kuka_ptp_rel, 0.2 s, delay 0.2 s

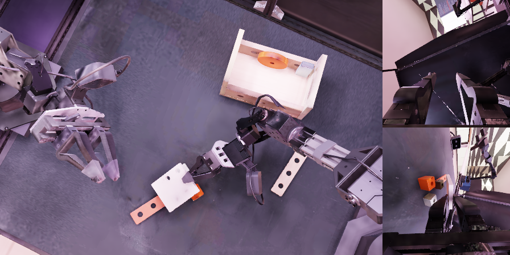R joints -21 30 21 81 67 132, -24 -6 77, -80 46 -39, -34 19 92, 9. L joints -3 -33 44 47 -29 -113, -97 96 431, -38 -91 18, 32 -31 -90, 33. Camera -109 -52 1212, 16 8 -98, 43 -91 0

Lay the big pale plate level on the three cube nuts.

R: PTP_REL {A1 0.07, A2 0.04, A3 -0.10, A4 0.03, A5 -0.04, A6 0.10}
R: GRIP(0.0)
L: GRIP(34.0)
